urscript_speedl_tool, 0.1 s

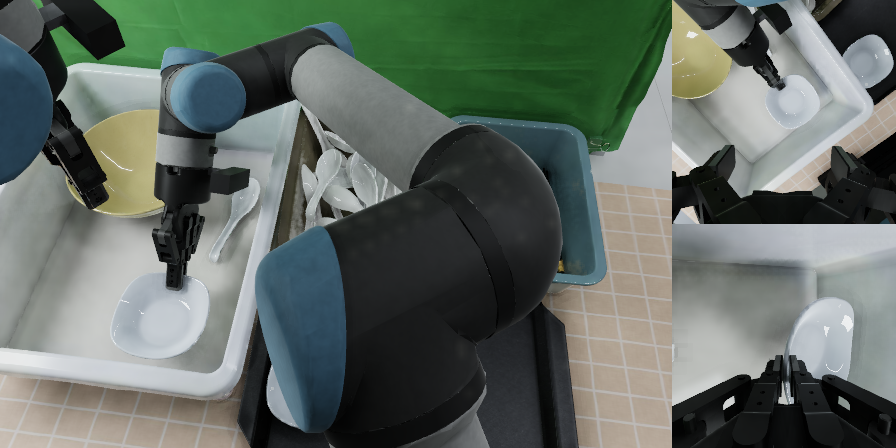R -222 718 415, -13 72 -68, -14 -70 -70, 7. L -254 440 370, 2 100 -1, 67 -1 -74, 85. Camera 792, 0 82 57, 100 0 0

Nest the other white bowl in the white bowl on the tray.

speedl(in_tool([0.000, 0.000, 0.000, 0.00, 0.00, 0.00]), a=5) # right
rq_move(255) # right
speedl(in_tool([0.000, 0.000, 0.000, 0.00, 0.00, 0.00]), a=5) # left
rq_move(0) # left
